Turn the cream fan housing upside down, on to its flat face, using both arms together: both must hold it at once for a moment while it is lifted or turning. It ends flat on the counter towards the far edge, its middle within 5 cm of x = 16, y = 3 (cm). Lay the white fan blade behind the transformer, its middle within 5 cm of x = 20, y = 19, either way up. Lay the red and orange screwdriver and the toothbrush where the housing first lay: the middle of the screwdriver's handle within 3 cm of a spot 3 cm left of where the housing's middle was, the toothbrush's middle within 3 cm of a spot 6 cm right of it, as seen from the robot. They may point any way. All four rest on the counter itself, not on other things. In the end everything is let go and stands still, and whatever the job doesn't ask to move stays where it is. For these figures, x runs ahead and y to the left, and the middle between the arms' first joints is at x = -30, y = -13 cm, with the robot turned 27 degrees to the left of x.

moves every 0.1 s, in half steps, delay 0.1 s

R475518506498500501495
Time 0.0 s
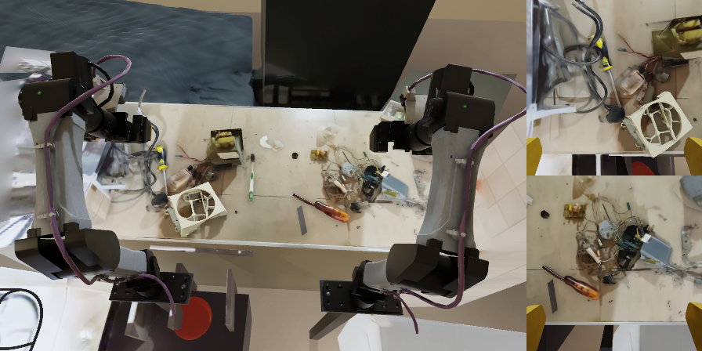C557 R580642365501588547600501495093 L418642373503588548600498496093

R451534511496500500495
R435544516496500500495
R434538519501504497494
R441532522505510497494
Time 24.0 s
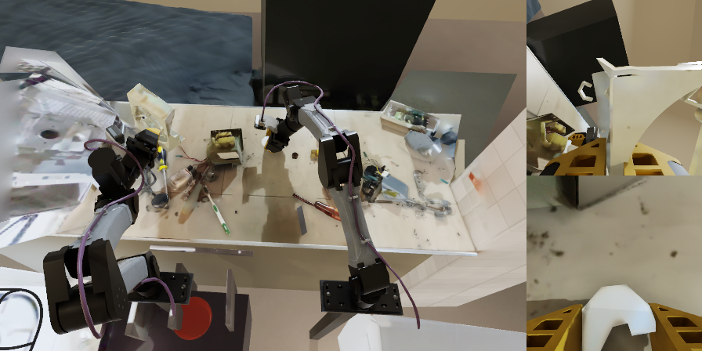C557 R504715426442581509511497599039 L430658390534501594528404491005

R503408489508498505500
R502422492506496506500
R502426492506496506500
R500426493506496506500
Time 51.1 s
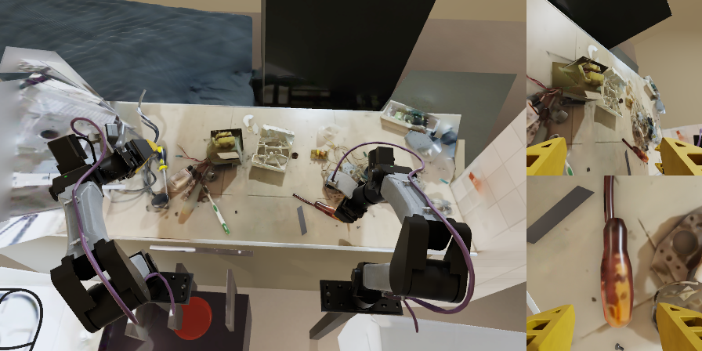C557 R557702355466592522554500584052 L428660375560533573558419489060

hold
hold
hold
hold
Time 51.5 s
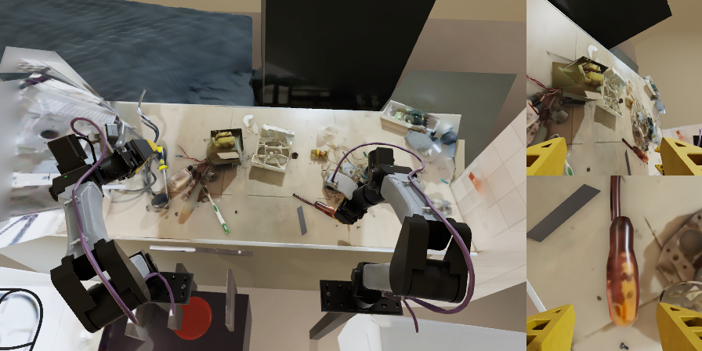C557 R557702355466592521553501585052 L428660375560533573558419489060

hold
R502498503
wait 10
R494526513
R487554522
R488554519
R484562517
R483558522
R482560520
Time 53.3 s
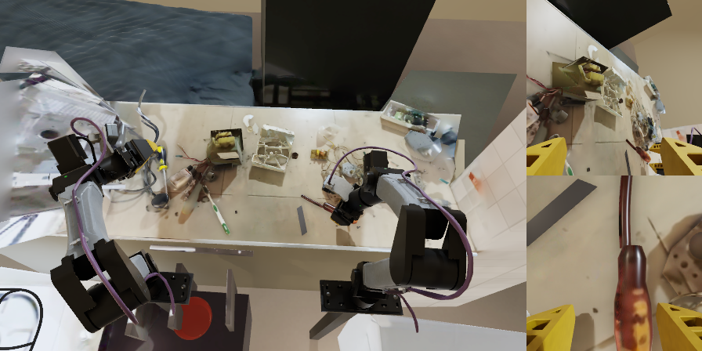C557 R555709357465592520553502585052 L428660375560533573558419489060

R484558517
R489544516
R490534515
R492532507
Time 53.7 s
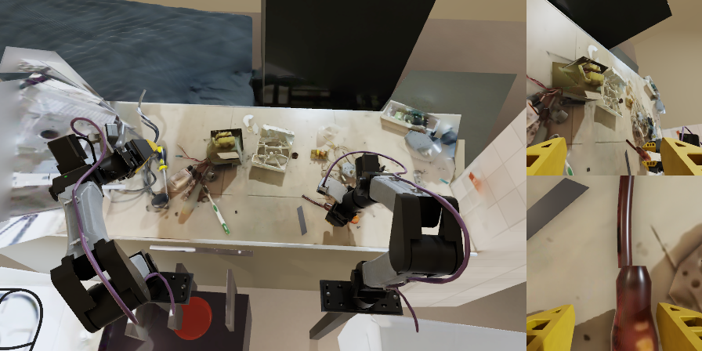C557 R553715359465592521553501585052 L428660375560533573558419489060

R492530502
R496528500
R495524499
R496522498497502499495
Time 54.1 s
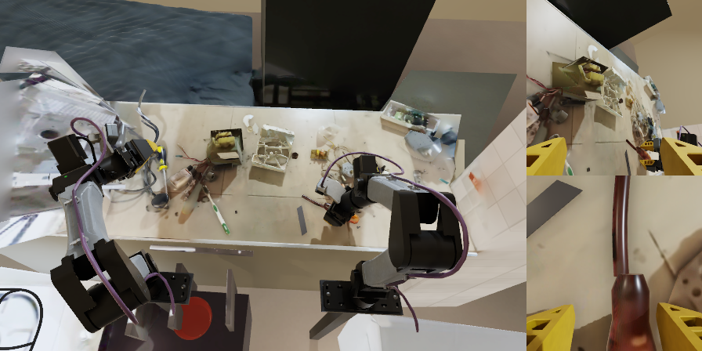C557 R553716360466591522553500585052 L428660375560533573558419489060

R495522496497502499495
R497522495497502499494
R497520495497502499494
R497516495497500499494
